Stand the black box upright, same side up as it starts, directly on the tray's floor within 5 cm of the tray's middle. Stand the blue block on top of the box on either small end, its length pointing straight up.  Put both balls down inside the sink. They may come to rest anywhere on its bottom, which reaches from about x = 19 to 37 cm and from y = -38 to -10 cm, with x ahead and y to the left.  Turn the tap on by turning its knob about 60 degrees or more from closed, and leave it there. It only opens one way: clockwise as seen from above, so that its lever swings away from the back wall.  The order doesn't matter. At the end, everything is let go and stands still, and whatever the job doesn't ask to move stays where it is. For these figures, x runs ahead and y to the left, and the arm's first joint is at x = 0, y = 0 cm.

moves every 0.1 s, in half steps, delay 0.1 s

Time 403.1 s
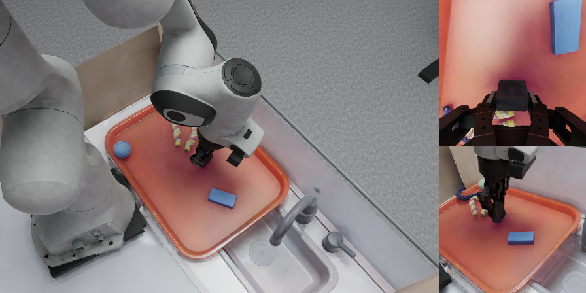C560 R491704365478597513448500415039e448544340

R510504525
R510500525
R509500523
R509500523
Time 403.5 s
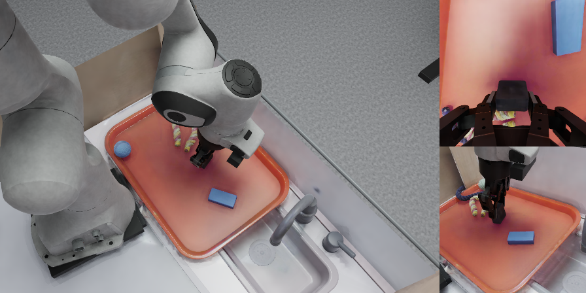C560 R491704365478597513448499415039e450545341

R509500523
R507500519
R504500514
R501500506
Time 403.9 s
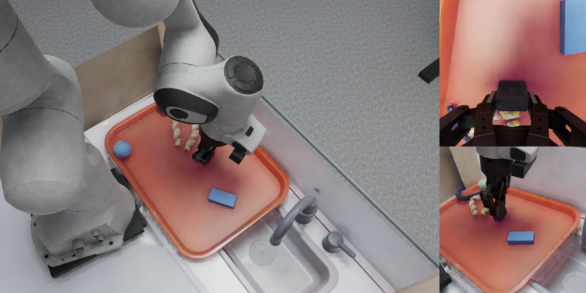C560 R492704368478597513449500414039e450545341

hold
hold
hold
hold
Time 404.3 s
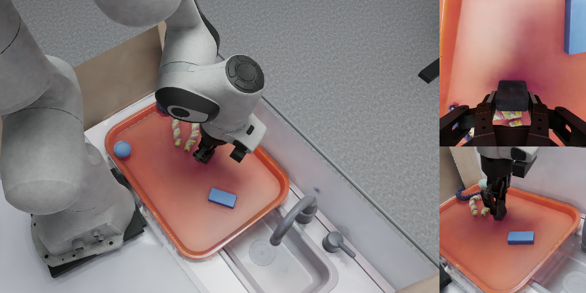C560 R492704369478597513449500414039e451545341

R500498498500502502527
R500498498500502502527
R500498498500502502527
R500498498500502502521
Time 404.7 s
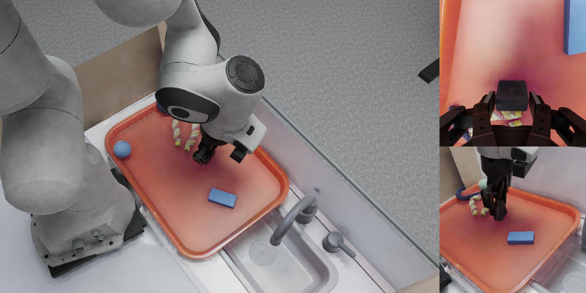C560 R492704368478597513449500414051e451545341

R498498500500500502509
hold
hold
hold
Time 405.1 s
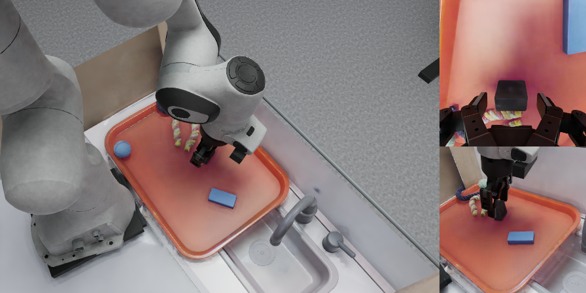C560 R492704368478596514448500414066e451545341

hold
hold
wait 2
R505484495
R509466495
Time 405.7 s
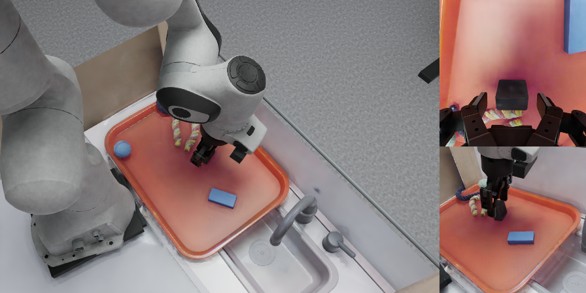C560 R492704369477596514448500414066e451545341

R508448487500500502500
R505432481502502502500
R489434477505498507500
R474442475506494513500
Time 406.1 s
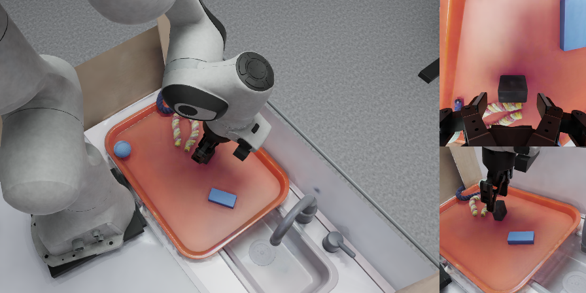C560 R493698368473595516448499415066e445544339

R450460479507482517500
R437478483507472521500
R422494489509460521490
R412506493509452521490
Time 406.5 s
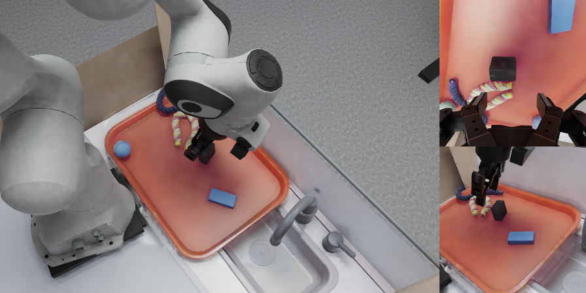C560 R485692367461590516455497411066e438543337

R409512497509448521491
R405518502507444521500
R406524508507442521500
R408526509507440521500
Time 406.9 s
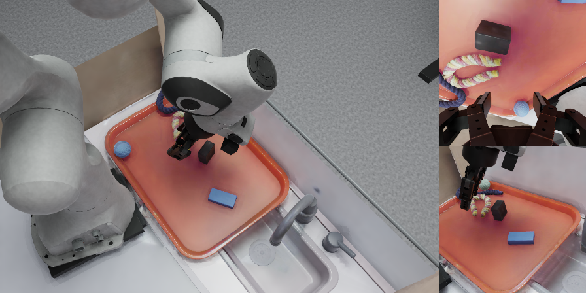C560 R474692367449586511475497403056e438543337

R413526511507440523500
R421524511507444523500
R445520510507456517500
R458516514508462515500
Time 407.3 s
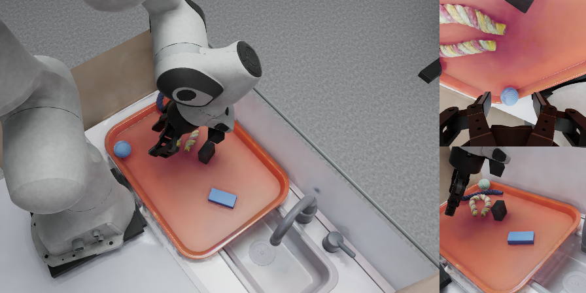C560 R461695369439580498500498400056e442544340

R464514513508464515500
R466512513508466515500
R475510510506474511500
R479510509505476509500
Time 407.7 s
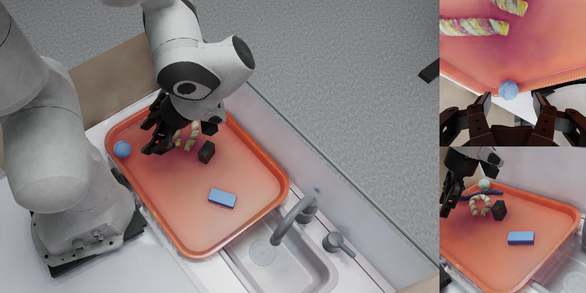C560 R456696371435575491515501401056e447545343

R481510507505478509500
R479510507505478509500
R479510507505478509500
R479510507505478509500
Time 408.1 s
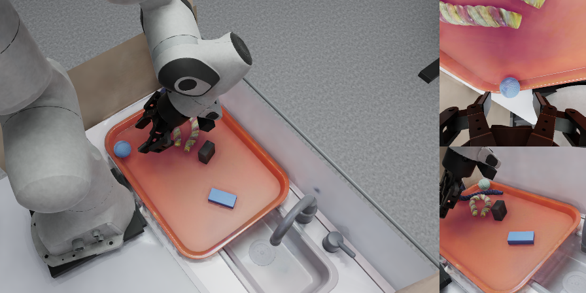C560 R453696372433573487522503403056e449545344

R479510507505478509500
R483508507505480507500
R488508504505484505500
R492508503503488504500
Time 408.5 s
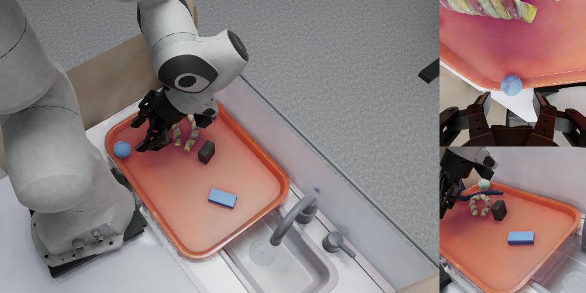C560 R451697373432572484528505404056e451546346

R494506501503490504500
R496506501503492504500
R496506501503492504500
R496506501503494504500
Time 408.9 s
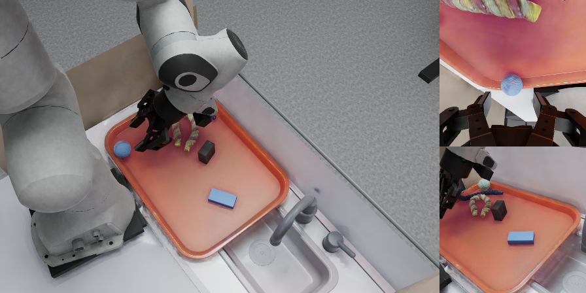C560 R451697372432571483530505405056e452546346

R496506503
R498504502
hold
hold
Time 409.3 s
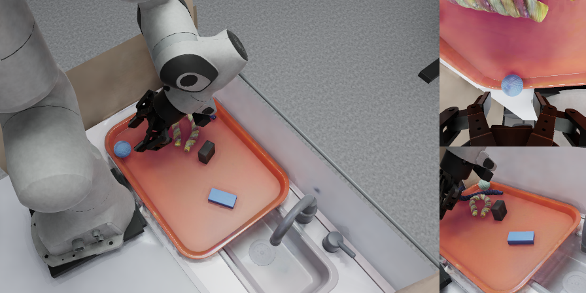C560 R450697373431570482531506405056e453546347

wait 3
R487514494
R475526492
R470530490
R462534487
